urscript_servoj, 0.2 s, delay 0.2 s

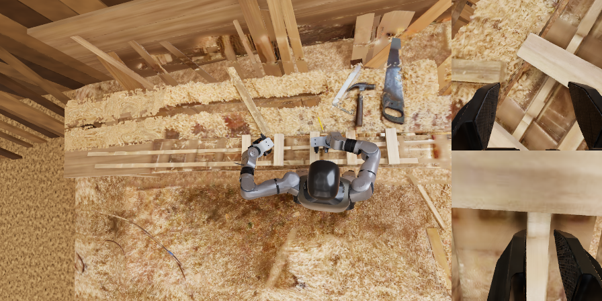R joints -69 -23 78 3 29 59 37, 214 12 11, -10 25 -96, 99 12 -8, 21. L joints -77 128 -105 -20 -50 -2 -36, 192 283 143, 44 -30 -84, -78 -60 -19, 58. Camera 5 4 1690, 9 30 -95, 10 -95 -30
servoj([-1.2014, -0.3979, 1.3631, 0.0546, 0.5098, 1.0229, 0.6479]) # right
rq_move(189) # right
servoj([-1.3373, 2.2309, -1.8265, -0.3450, -0.8658, -0.0422, -0.6238]) # left
rq_move(76) # left

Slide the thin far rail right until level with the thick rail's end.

servoj([-1.1821, -0.5602, 1.3864, -0.0332, 0.5013, 0.9442, 0.6694]) # right
rq_move(237) # right
rq_move(75) # left
